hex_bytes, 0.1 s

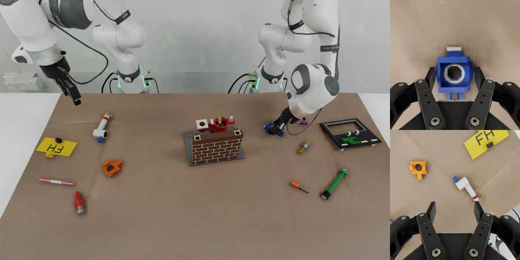R -423 580 577, -1 100 0, -72 -1 70, 66. L 373 855 662, -29 94 19, 56 0 83, 63. Camera 876, 1 80 60, 100 -1 0

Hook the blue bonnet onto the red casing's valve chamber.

8008008008008008004007FB8048027FB7FF809C17
